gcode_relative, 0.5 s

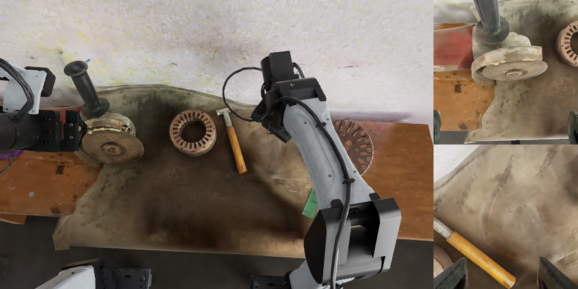R 388 -166 154, 29 -6 -96, -56 -82 -12, 54. L 273 270 323, 50 -1 -87, -2 -100 0, 98. Camera 40 -41 822, 39 2 -92, 5 -100 0

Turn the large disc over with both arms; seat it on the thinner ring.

T1 G91 G1 X-12.7 Y-72.2 Z7.8 A2.3 B3.0 C-10.4 S54.5
